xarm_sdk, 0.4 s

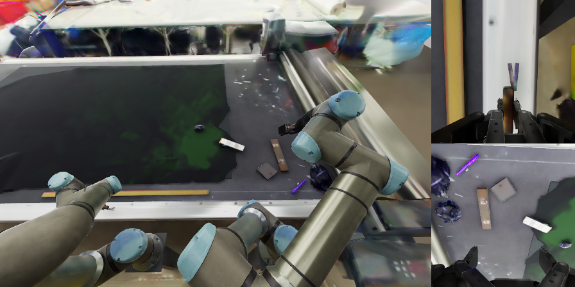R 374 -356 423, 48 2 -88, -2 100 1, 88. L 204 583 47, 0 0 -100, -100 1 0, 16. Camera -109 -38 974, 62 1 -78, -1 -100 -2
right.set_servo_cartesian([373.6, -355.6, 422.8, 179.1, 28.6, -179.3])
right.set_gripper_position(850)
left.set_servo_cartesian([204.1, 583.4, 47.4, 179.7, 0.0, -90.4])
left.set_gripper_position(155)

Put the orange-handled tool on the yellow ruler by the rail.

left.set_servo_cartesian([204.4, 583.7, 29.9, 179.8, 0.0, -90.5])
left.set_gripper_position(0)
